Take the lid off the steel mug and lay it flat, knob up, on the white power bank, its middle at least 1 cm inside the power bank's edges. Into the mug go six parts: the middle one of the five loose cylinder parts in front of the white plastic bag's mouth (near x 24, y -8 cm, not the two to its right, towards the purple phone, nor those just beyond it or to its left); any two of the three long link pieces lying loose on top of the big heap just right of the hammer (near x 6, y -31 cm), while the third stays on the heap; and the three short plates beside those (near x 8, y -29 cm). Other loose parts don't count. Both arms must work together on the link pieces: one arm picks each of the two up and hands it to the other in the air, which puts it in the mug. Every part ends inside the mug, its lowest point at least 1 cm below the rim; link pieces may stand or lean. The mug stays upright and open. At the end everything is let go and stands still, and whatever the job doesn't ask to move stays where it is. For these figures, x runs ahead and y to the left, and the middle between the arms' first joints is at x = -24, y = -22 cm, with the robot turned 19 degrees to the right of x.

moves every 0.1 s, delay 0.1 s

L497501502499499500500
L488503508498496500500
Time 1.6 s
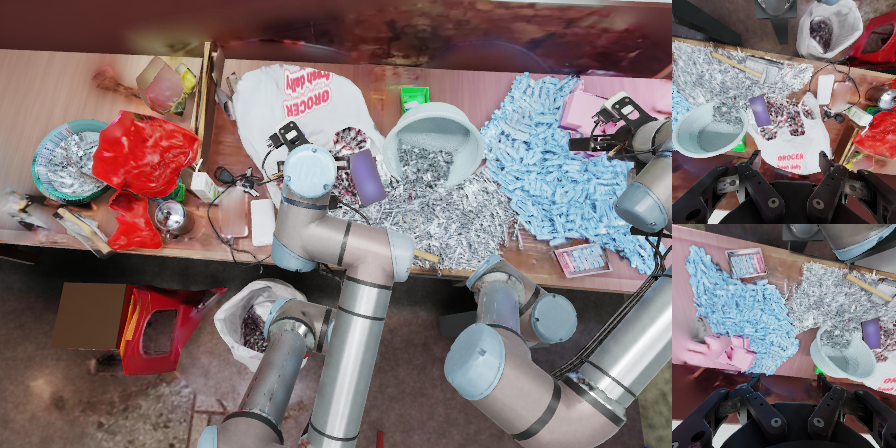C575 R640702350497589546400500493088 L486704340498589545400501493087

L472508517495492501500
L453514527492487501500
L430523535489482500500
L405534540486477499500
L380547538484473498500
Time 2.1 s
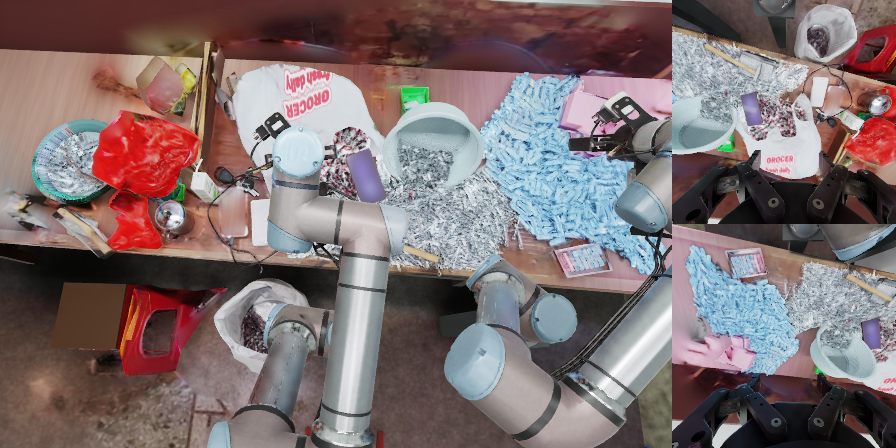C575 R640702350497589546400500493088 L474708347492592537402499481087

L400540529487478498500
L382551521486476496500
L366563509486474494500
L390553503489479495500
L372565491488477493500
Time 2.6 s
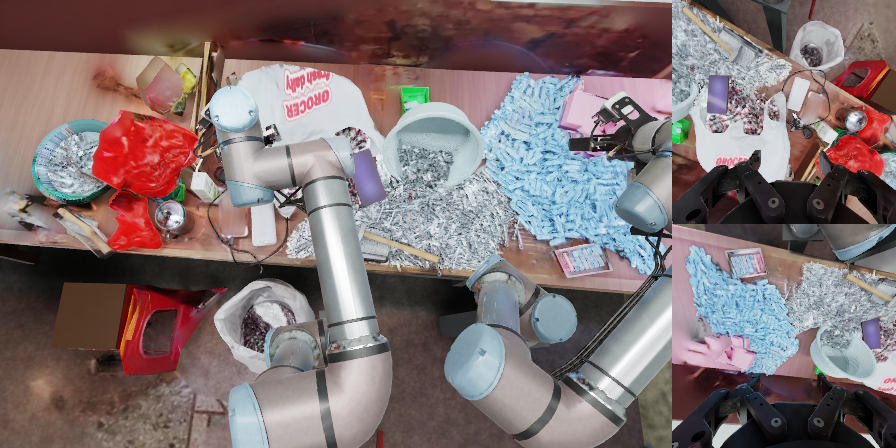C575 R640702350497589546400500493088 L438723354488597520410497457087

L405550489492483494500
L389562476491480493500
L378574462491478491500
L401561466492482493500
L396568455493481492500
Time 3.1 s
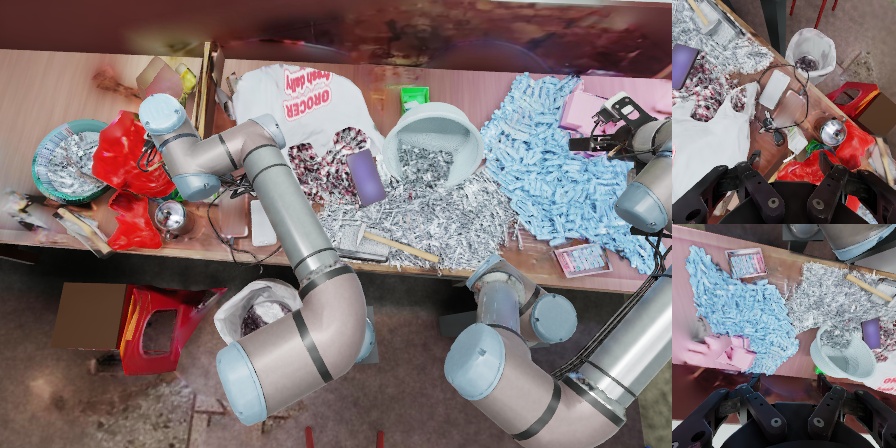C575 R640702350497589546400500493088 L405742349492599507421498439087

L402569448493482492500
L425554458495486493500
L434550457496488494500
L451539466497491495500
L466527476498494497500
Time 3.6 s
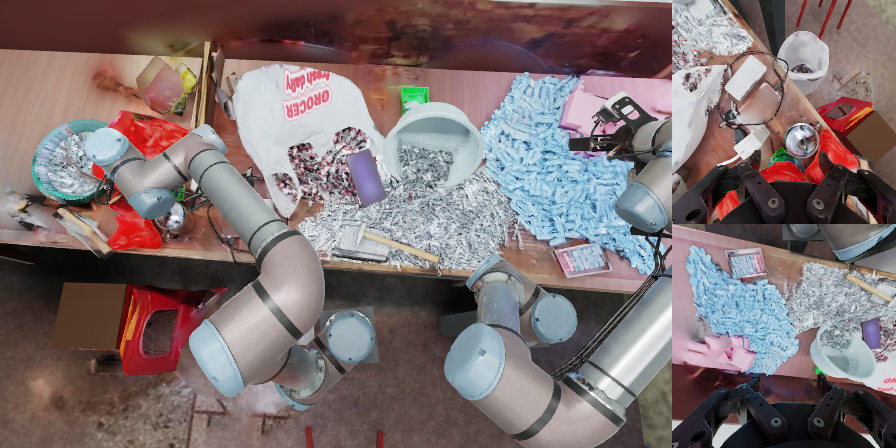C575 R640702350497589546400500493088 L380759336498600501431499428087

L479517485499496498500
L489509492
L494504496
L497502499
L498501500
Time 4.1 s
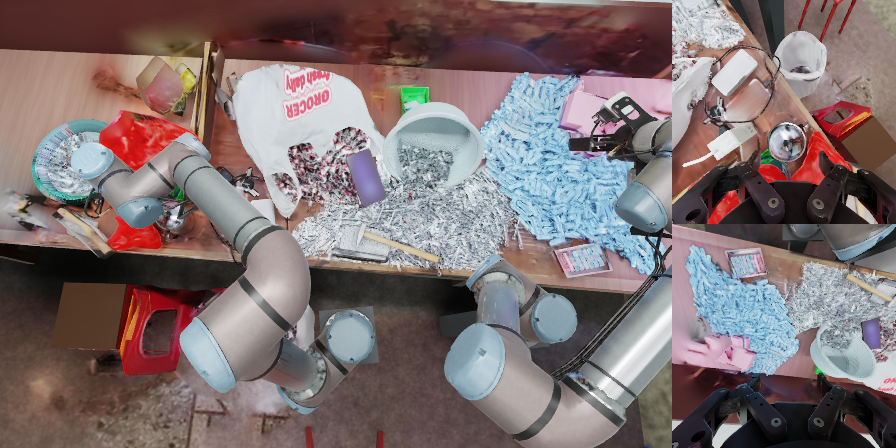C575 R640702350497589546400500493088 L375763332500600499434500425087

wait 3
R498502501
R492509505498500502500
R482520511496499504500
R469534518492499506500
R454549523489498508500
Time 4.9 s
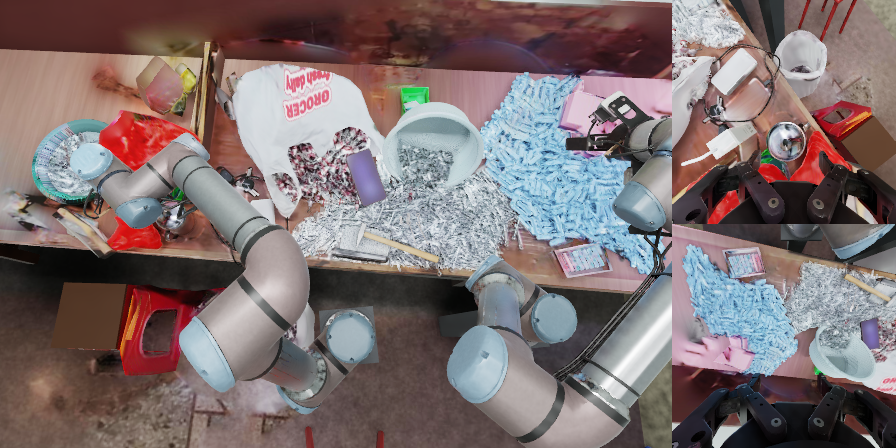C575 R637705352495589544400498493088 L375763332500600500434500425087

R438563525486498508500
R421576523483498508500
R405587518481498506500
R422570511485498504500
R413576502484498502500
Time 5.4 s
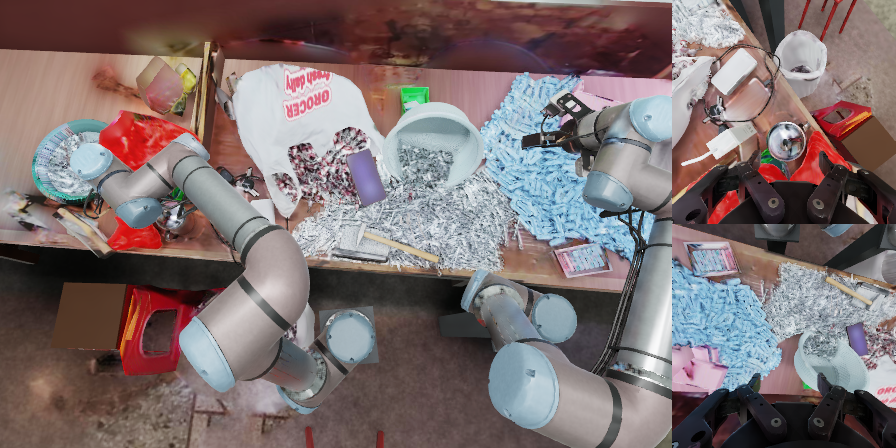C575 R616725359487595529401489492088 L375763332500600500434500425087

R404582492483498499500
R423566490487499499500
R413574480486499497500
R408579468486499495500
R427564471489499495500
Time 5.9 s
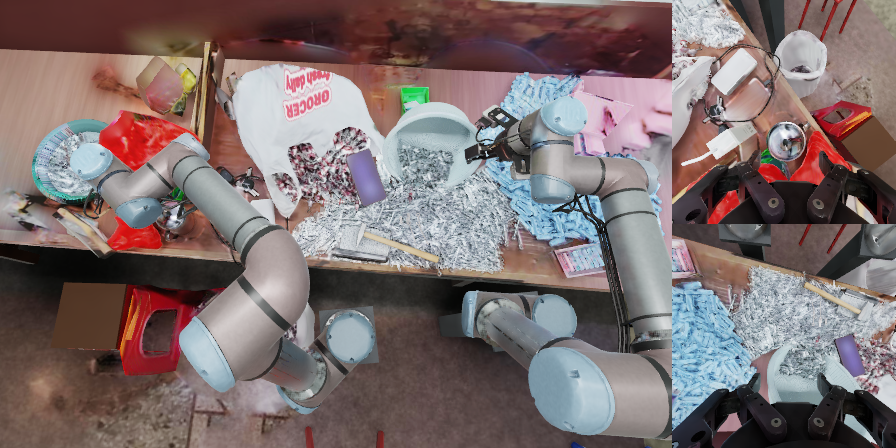C575 R593745358486598516401488492088 L375763332500600500434500425087

R423569461489499493500
R424570453490498492500
R425571446491498491500
R431568443492498491500
R443558447494498491500
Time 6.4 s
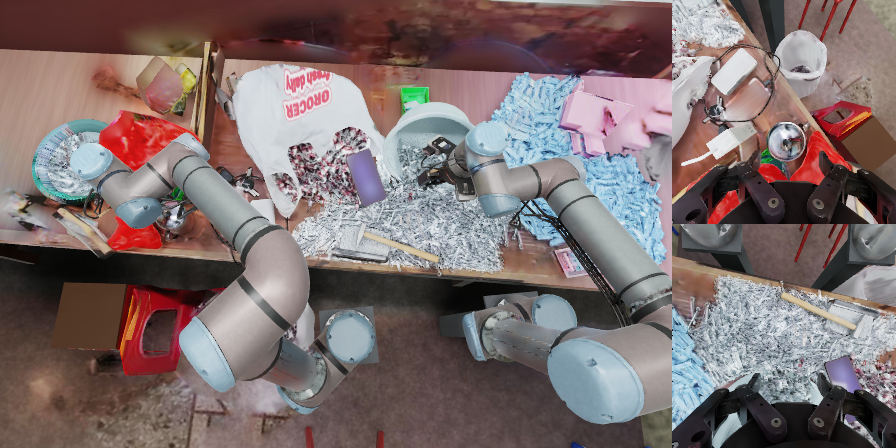C575 R569766346493600504401494491088 L375763332500600500434500425087

R459544457496499493500
R475529471498499495500
R486517482
R493509491
R497505495
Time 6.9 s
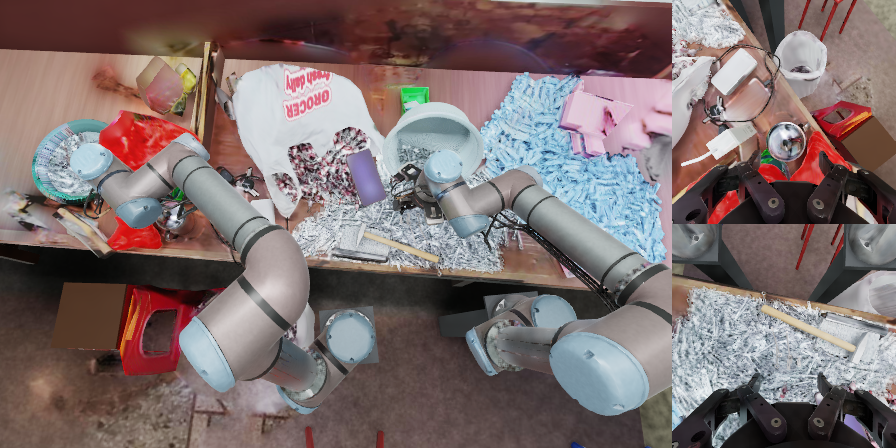C575 R557778334500600500400500490088 L375763332500600500434500425087

R499503498
R500502499
hold
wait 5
R501501497499499500467 L501506500500500500460
R503503494498498500467 L501512501500500500460
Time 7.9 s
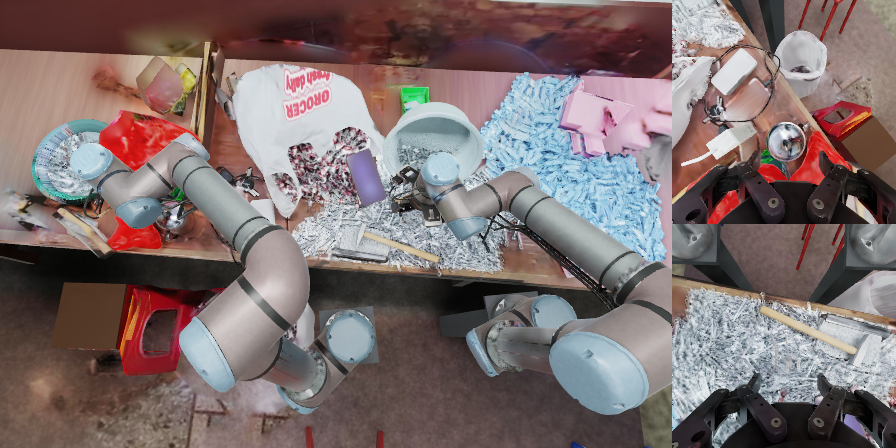C575 R557779334500600500400500490088 L375763332500600500434500425087

R505505492497496500467 L501518502500500500460
R506507490496495499490 L502522503
R508507490496495499478 L502525503500500500472
R508507489496494499494 L502526503500500500488
R508508489496494499500 L502526503
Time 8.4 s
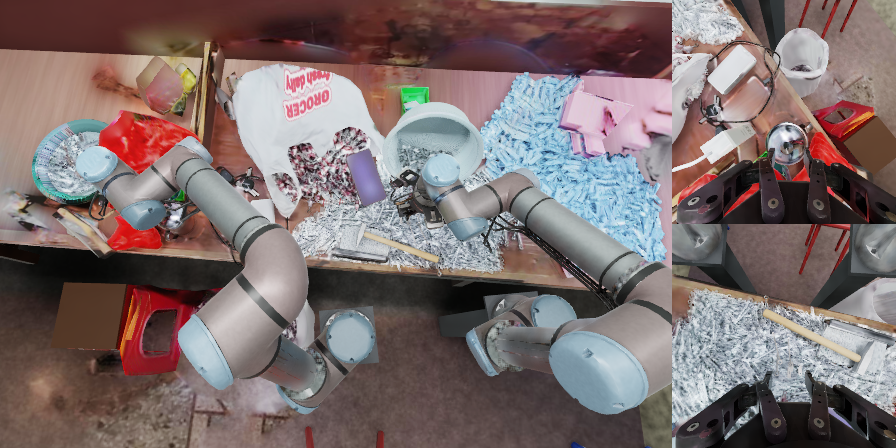C575 R558781331501600497401501486055 L376768332500600500434500425047

R508507489496495499500 L502526503
R509508488496494499466 L502521502
R510509486495493499466 L501516501
R511511485494492499466 L501511501
R511512483494492499490 L500508501
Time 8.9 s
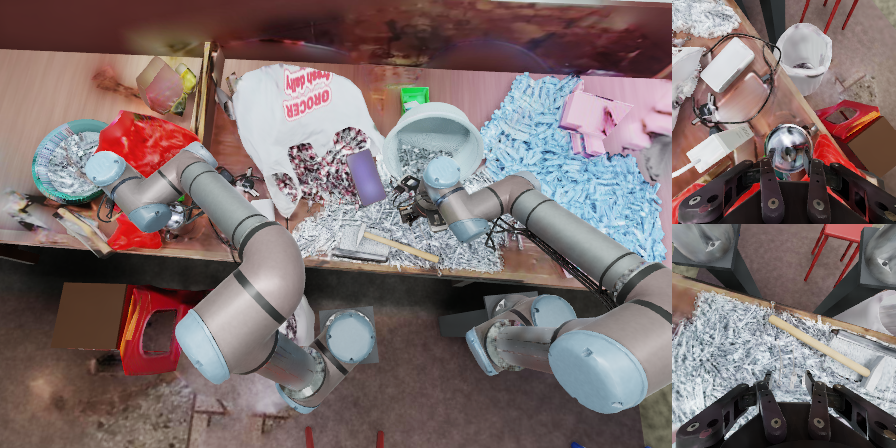C575 R561784327503600492402501479043 L376774333500600500434500425045

R512512483494492499478 L500507501
R509509486495494499493 L500505501
R510509487495493499495 L500504501500500500460
R510510486495493499495 L500503500500500500460
R511511485494492499495 L500503500500500500460
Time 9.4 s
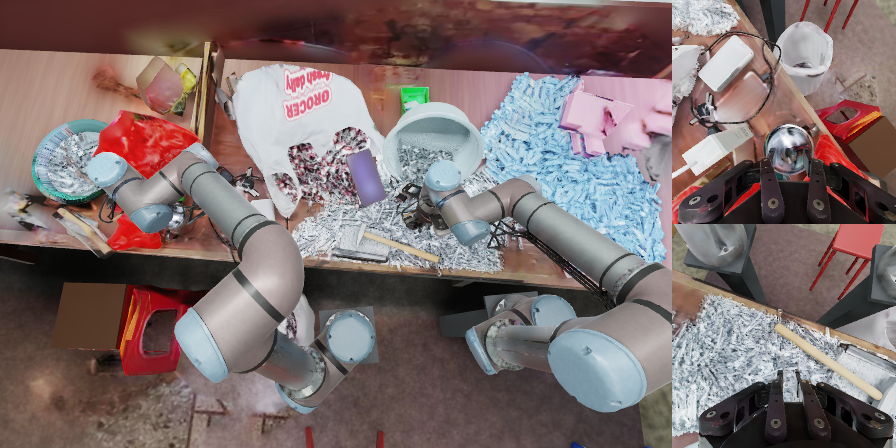C575 R564787322505599487404501471020 L376775333500600500434500425045

R512512484494492499490 L500502500
R512513483494492499500 L500502500500500500469
R510510487495494499500 L501502500500500500475
R507507491497495499500 L502496499500500500475
R504504495498497499504 L503491497500500500475
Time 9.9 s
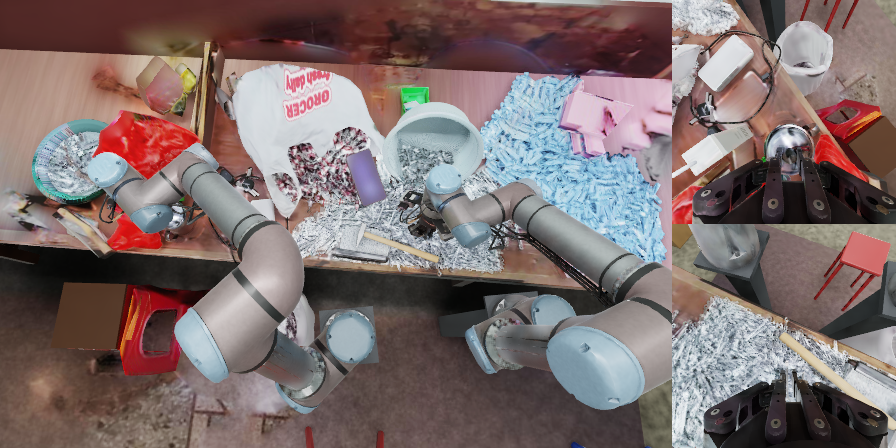C575 R567791318507598482406500465011 L376775333500600500434500425025

R502502497499499500505 L505485496
R501501499499499500505 L505480495
R501500499500500500505 L505478495
L505478496
L505479496
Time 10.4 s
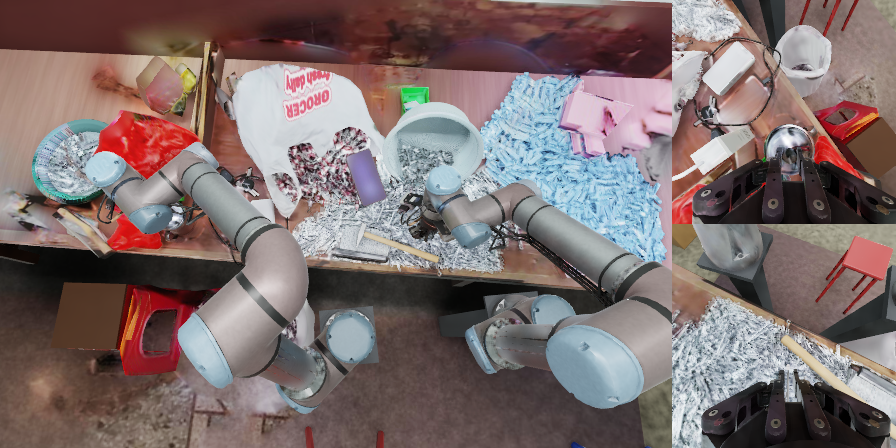C575 R567791317508598481407500463015 L377770331500600500434500425025

L504484497
L505486496
L505488495
L506489495
L507490494
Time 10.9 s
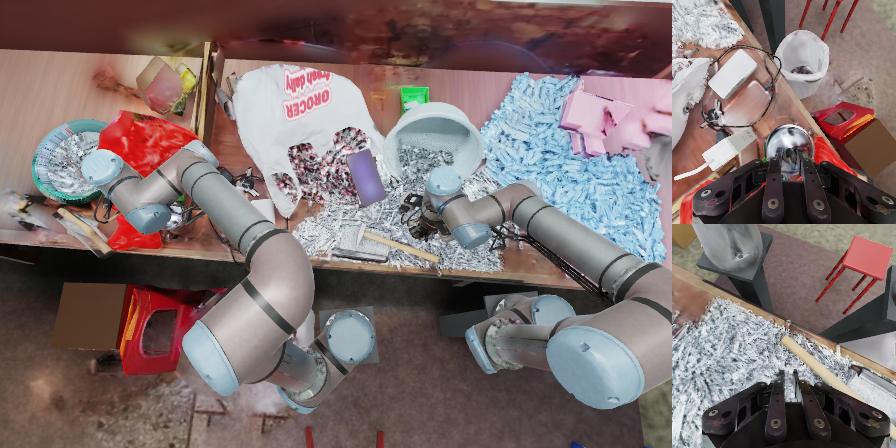C575 R568791317508598481407500463015 L379766330500600500434500425025

L507491494
L506492494
L506492494
L505493495
L505494495
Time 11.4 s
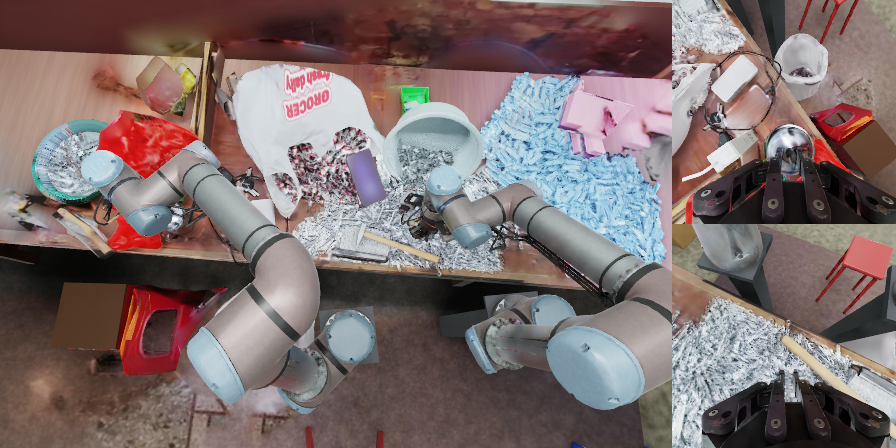C575 R568791317508598481407500463015 L381763328500600500434500425024

L504495496
L504495496
L504496497
L503496497
L503497497
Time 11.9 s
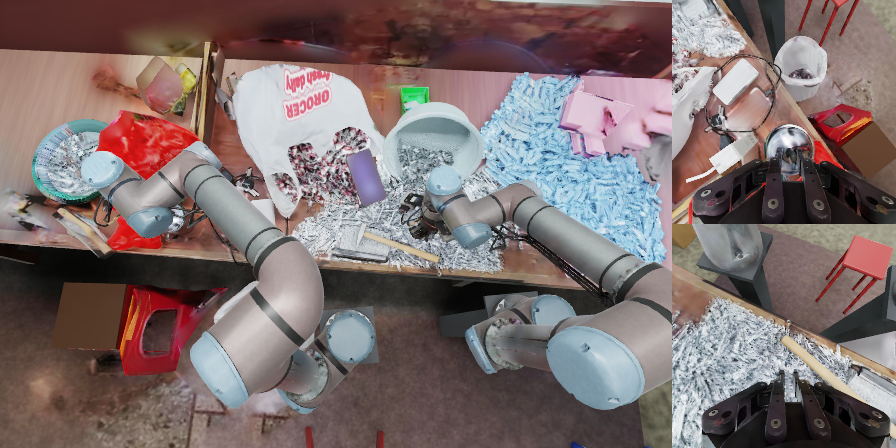C575 R568791317508598481407500463015 L382762327500600500434500425024

L503497498
L503497498
L503497498
L502497498
L502497498
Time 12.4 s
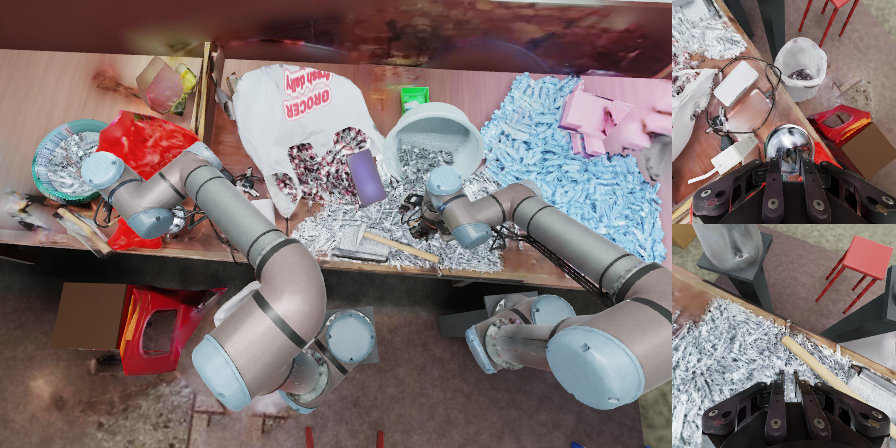C575 R568791317508598481407500463015 L382761326500600500434500425024

L502497498
L502498498
L503498498
L503498498
L502498498
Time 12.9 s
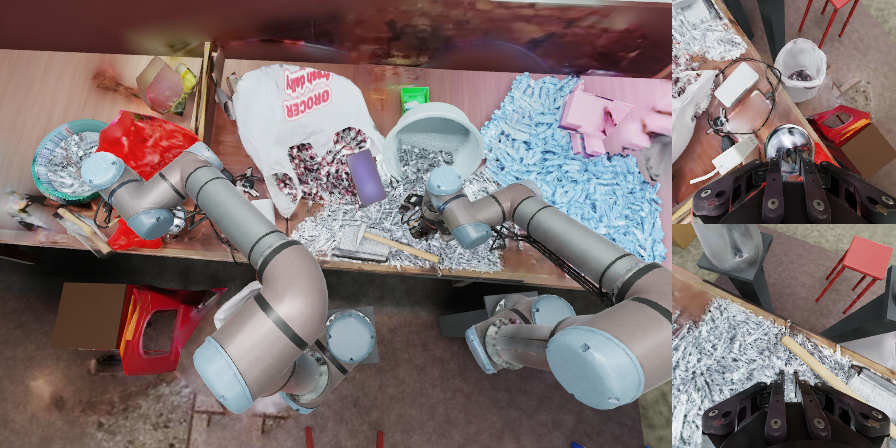C575 R568791317508598481407500463015 L383760326500600500434500425024

L502498499
L501499499
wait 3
L507503503500499499490
L525511510500497499490
L551523519500494500490
L580537525500490500490
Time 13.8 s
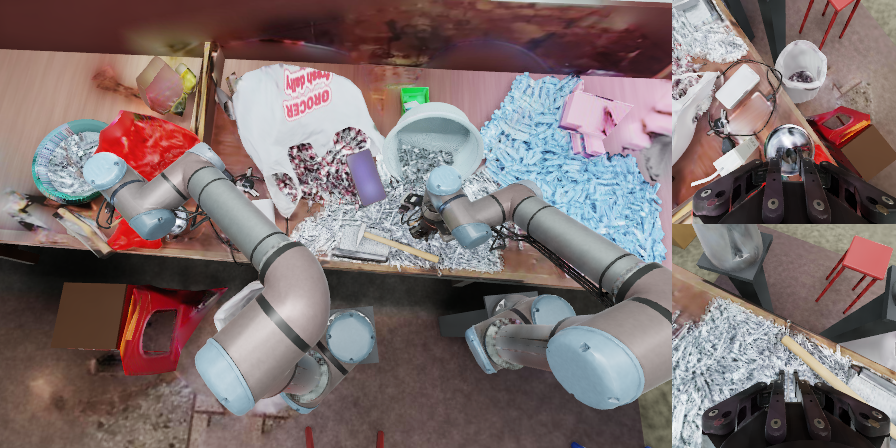C575 R568791317508598481407500463015 L387761326500600500435500424024

L606549525500487500490
L623557519500484500490
L599546512500487500490
L601547502500487500490
L595545494500487500490
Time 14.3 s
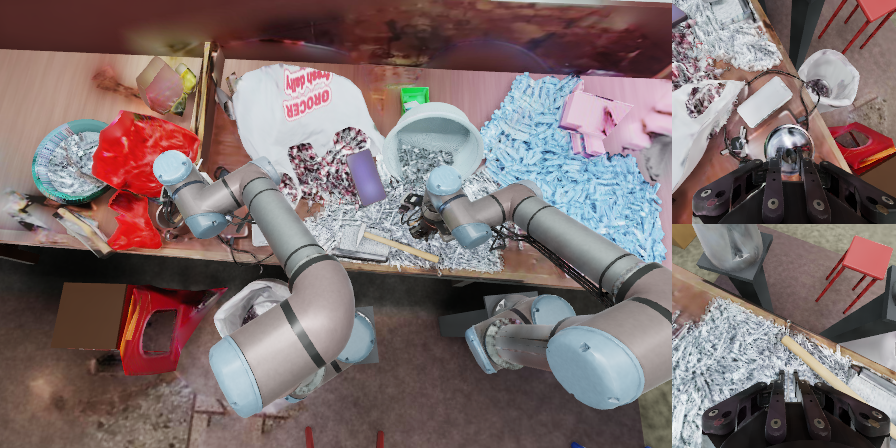C575 R568791317508598481407500463015 L417775332500600500446500416024

L589543488500488500490
L573536487500490500490
L550525490501493500490
L529515493501496500490
L515507497
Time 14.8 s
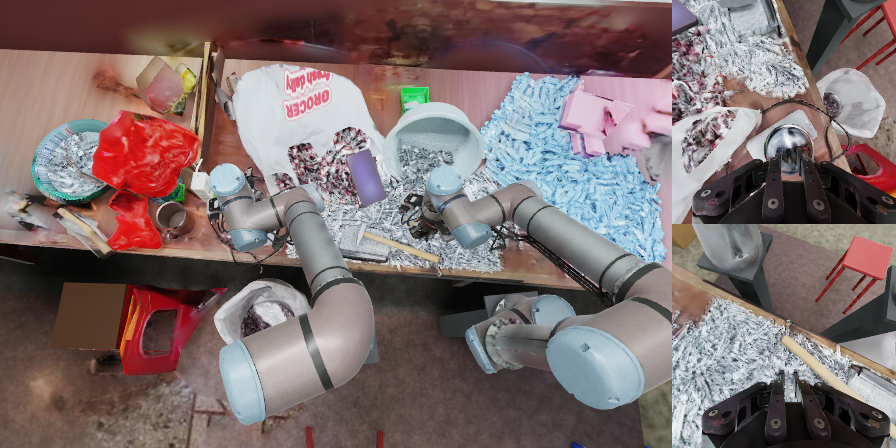C575 R568791317508598481407500463015 L439786329500600500455500411024

L507503499
L504501500
L502501501
hold
hold
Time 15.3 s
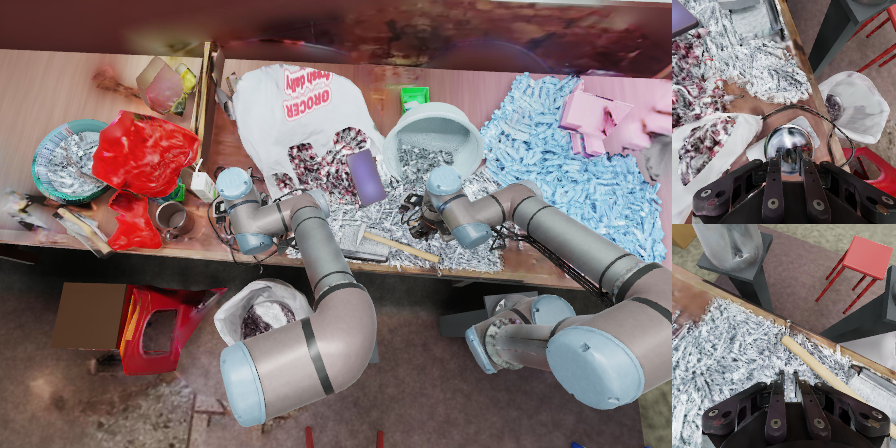C575 R568791317508598481407500463015 L441787329500600500455500411024

hold
L501501501
L501502500
L501503500
L500504500
L500505500
L500505500
L500505500
L500504500
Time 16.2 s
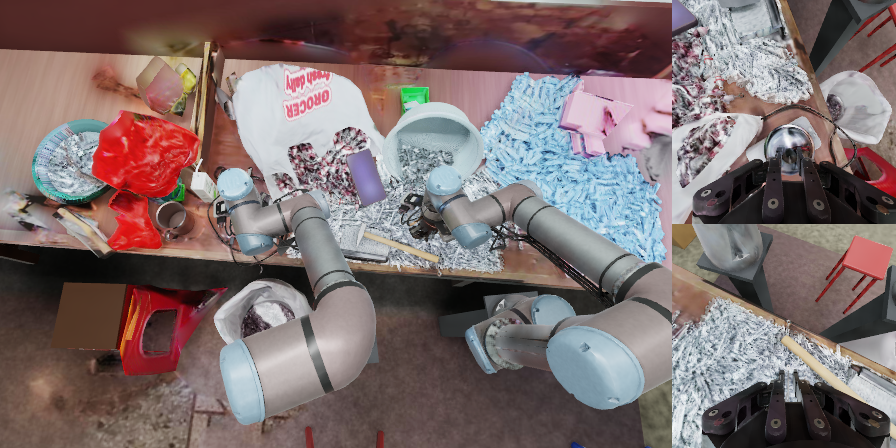C575 R568791317508598481407500463015 L441788329500600500455500411024

L500504500
L500504500
L500504500
L500505500
L500505500
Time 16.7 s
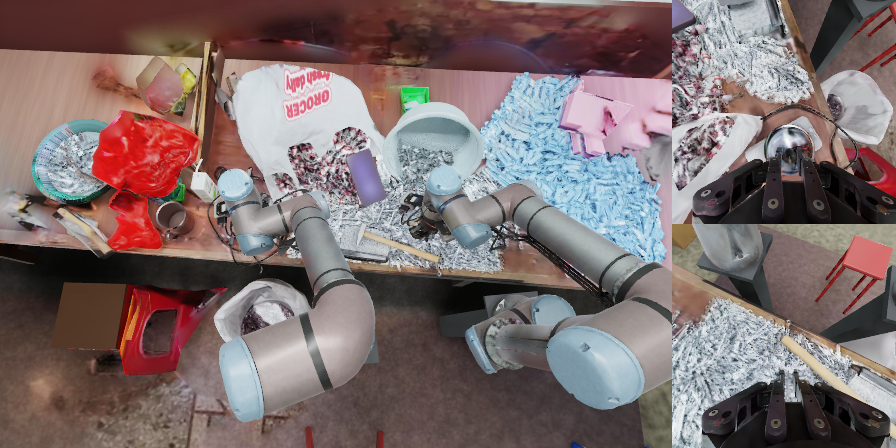C575 R568791317508598481407500463015 L441789329500600500455500411024

L500505500
L500505500
L500504499
L500504499
L500504499
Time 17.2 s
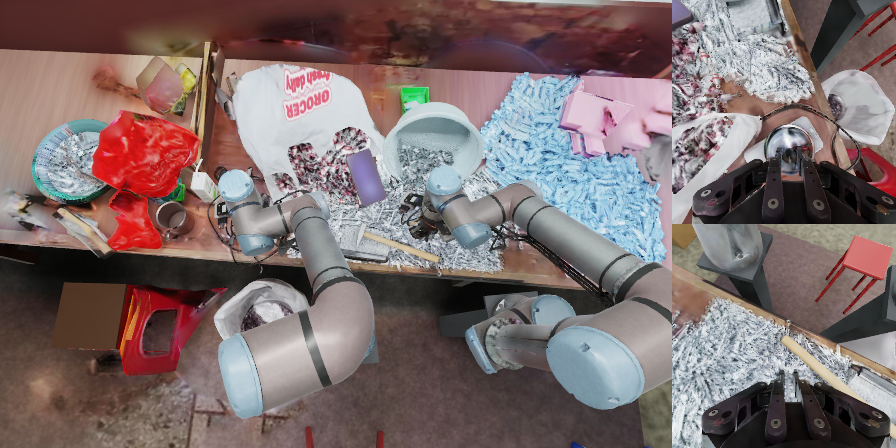C575 R568791317508598481407500463015 L441790329500600500455500411024

L500504500
L500505500
L500505500
L500505500
L500505500
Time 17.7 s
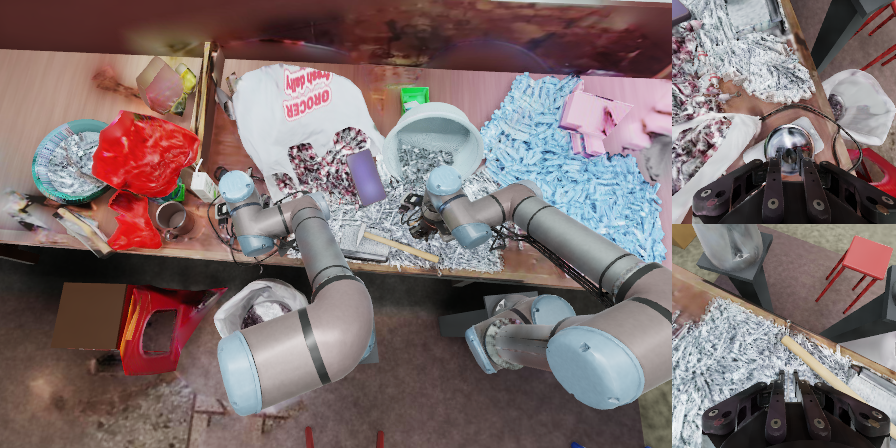C575 R568791317508598481407500463015 L441791329500600500455500411024

L500504500
L500504500
L500504500
L500500500
hold
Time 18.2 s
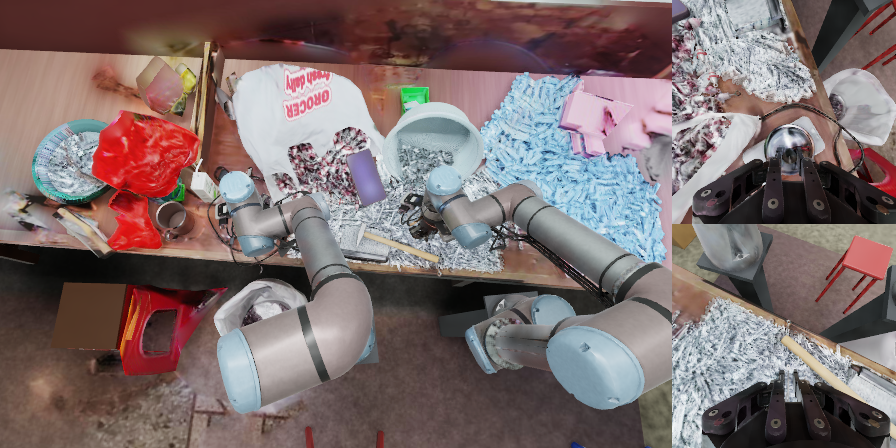C575 R568791317508598481407500463015 L441792329500600501455500411024

hold
L500499500
hold
L500499500500500500514
L500499501500500500506
L500499501500500500506
L500499501500500500506
hold
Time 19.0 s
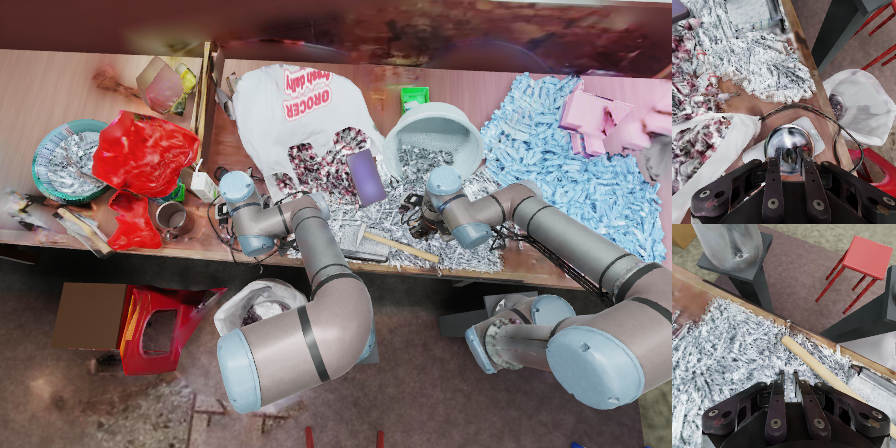C575 R568791317508598481407500463015 L441792329500600500455500411032

hold
hold
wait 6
L501478500
L502456500
L518444501500494500500
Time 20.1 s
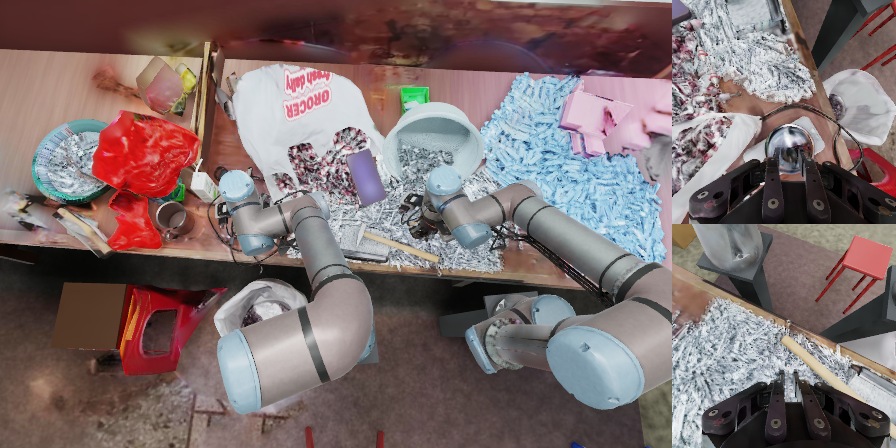C575 R568791317508598481407500463015 L441789329500600500455500411030

L535438503500489500500
L552440504500483500500
L564444505500479500500
L570447505500477500500
L574450505500476500500
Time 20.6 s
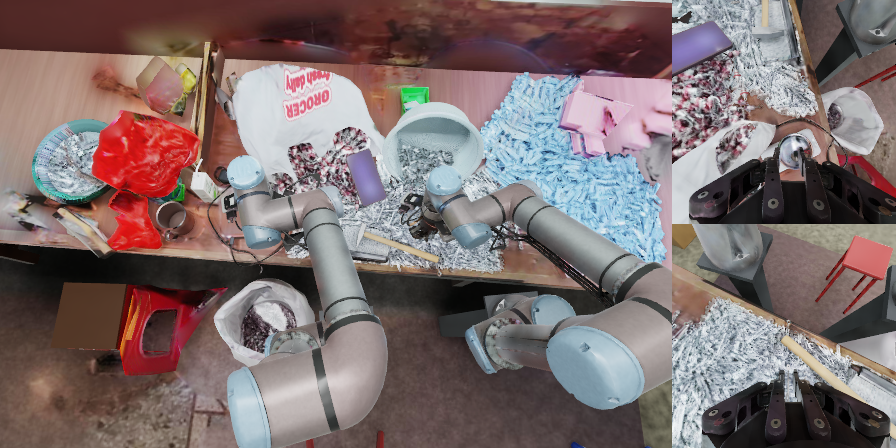C575 R568791317508598481407500463015 L454771331500600500469500405030

L575451505500475500500
L576451505500475500500
L577451505500475500500
L577451505500475499500
L559463504500481499500
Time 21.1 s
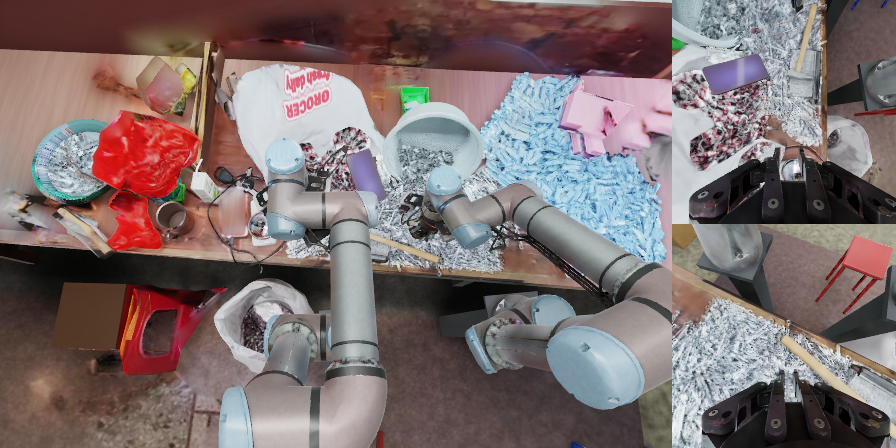C575 R568791317508598481407500463015 L477756333500600500495500400030

L540475502500487500500
L523486501500493500500
L511493500500496500500
L505497500
L502499500
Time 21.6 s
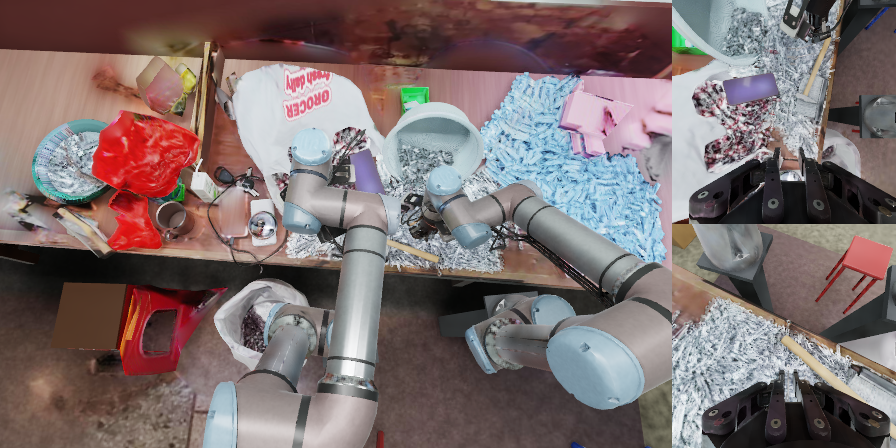C575 R568791317508598481407500463015 L487750333500600500506500400030

hold
hold
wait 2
L500505504500501500500
L502521514500503500500
L504544527500506500500
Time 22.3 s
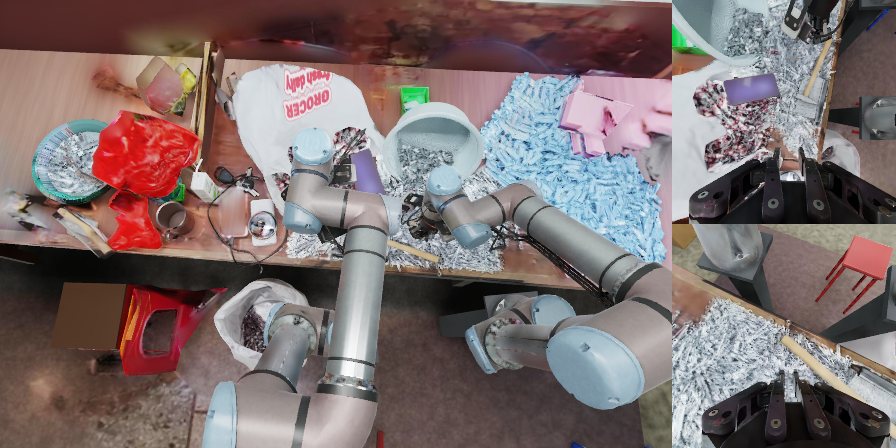C575 R568791317508598481407500463015 L487750334500600501506501400030

L506570537499509500500
L507592542499511500500
L507606540500513500500
L506609533500513500500
L505600523500512500500
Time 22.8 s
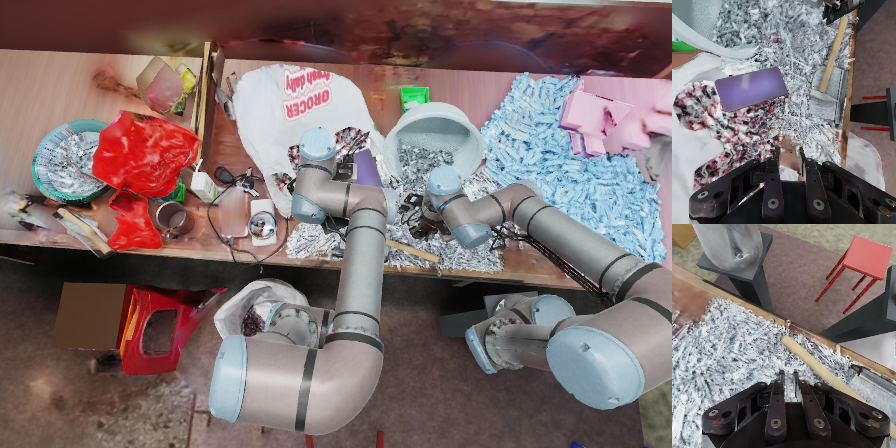C575 R568791317508598481407500463015 L489774345500600500496500400030

L503579513500510500500
L502553506500507500500
L501532502500504500500
L500517501
L500509500
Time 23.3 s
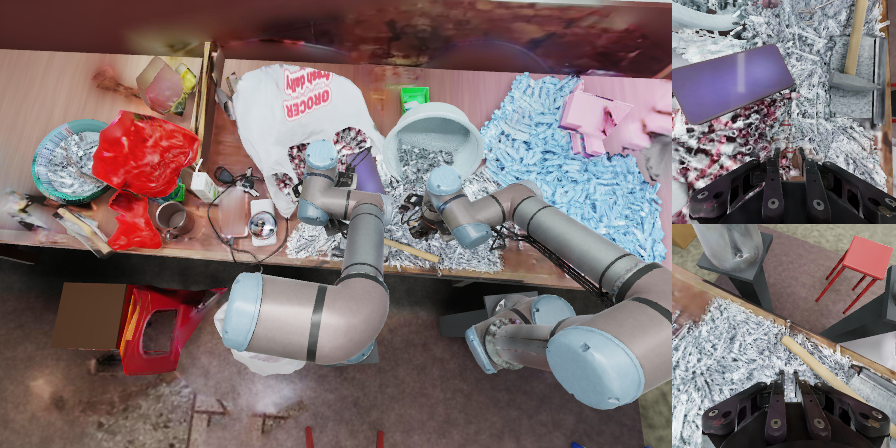C575 R568791317508598481407500463015 L490793349500600500488500401030

L500504500
L500502499
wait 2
R500503500 L499504499
R500505499 L499506499
R500507499 L499508499499499500500
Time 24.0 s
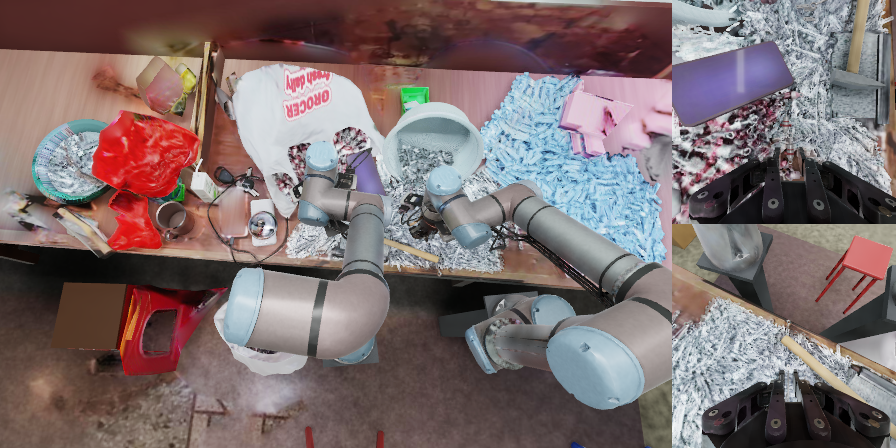C575 R568791317508598481407500463015 L490794349500600500487500401030

R500508498 L499509499
R500508498 L499509499
R501508498 L499508499
R501508498 L499508499
R501507498 L499507499500499500500
